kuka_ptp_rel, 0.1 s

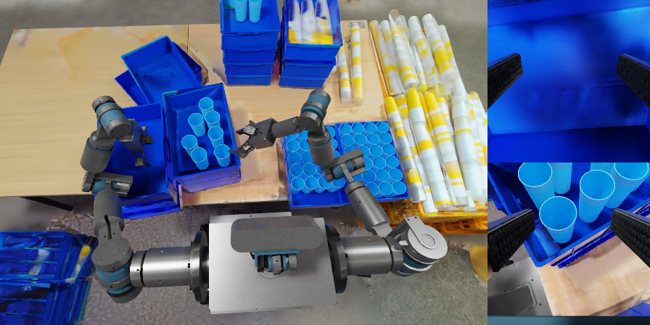R joints 163 -102 -109 -85 47 116 -9, 420 69 400, 24 57 -79, 92 -38 0, 76. L joints -141 -65 119 -115 -63 138 33, 419 410 333, 3 1 -100, -100 0 -3, 93. Camera 1 55 1271, 36 -2 -93, -5 -100 0

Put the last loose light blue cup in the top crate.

END
